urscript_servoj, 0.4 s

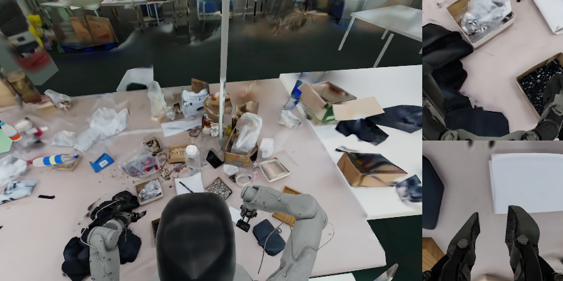R joints 16 -53 -48 -84 -96 -47 -12, 432 -265 35, 0 0 -100, 60 80 0, 32. L joints 88 -74 -112 -117 58 -26 -64, 453 350 190, 77 -20 -61, -27 -96 -2, 120. Camera -62 -44 1230, 68 -3 -73, -8 -100 -3
servoj([0.2774, -0.9301, -0.8454, -1.4610, -1.6711, -0.8218, -0.2042]) # right
rq_move(188) # right
servoj([1.5427, -1.2999, -1.9471, -2.0375, 1.0120, -0.4483, -1.1248]) # left
rq_move(0) # left

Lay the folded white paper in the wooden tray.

servoj([0.3198, -0.9846, -0.9467, -1.4482, -1.6918, -0.7355, -0.2684]) # right
